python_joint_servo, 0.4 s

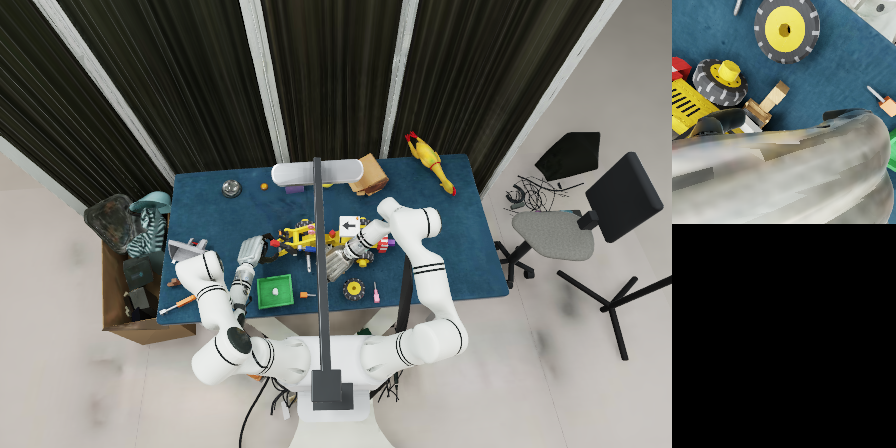R joints 102 -78 -29 -72 51 -65 187, 311 -23 123, 18 -15 -97, -55 81 -23, 74, tips -9 74 139, -18 138 151, -18 82 83, -33 77 73, -53 77 67. L joints -63 -97 32 -99 30 101 -21, 400 181 98, 26 -74 -62, 97 20 16, 22, tips -5 94 135, 14 114 158, 19 77 104, 39 77 99, 54 76 80. Camera -154 7 1356, 45 -3 -89, -6 -100 0
right.servo_j([1.782, -1.369, -0.512, -1.255, 0.895, -1.129, 3.266])
right.gripper.move(0.074)
right.move_thumb(-0.009, 0.074, 0.139)
right.move_index(-0.018, 0.138, 0.151)
right.move_middle(-0.018, 0.082, 0.083)
right.move_ring(-0.033, 0.077, 0.073)
right.move_little(-0.053, 0.077, 0.067)
left.servo_j([-1.097, -1.698, 0.558, -1.725, 0.530, 1.767, -0.367])
left.gripper.move(0.022)
left.move_thumb(-0.005, 0.094, 0.135)
left.move_index(0.014, 0.114, 0.158)
left.move_middle(0.019, 0.077, 0.104)
left.move_ring(0.039, 0.077, 0.099)
left.move_little(0.054, 0.076, 0.080)

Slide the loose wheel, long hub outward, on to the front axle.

right.servo_j([1.747, -1.374, -0.517, -1.254, 0.904, -1.153, 3.289])
right.gripper.move(0.081)
right.move_thumb(-0.009, 0.075, 0.139)
left.gripper.move(0.030)
left.move_thumb(-0.005, 0.095, 0.134)
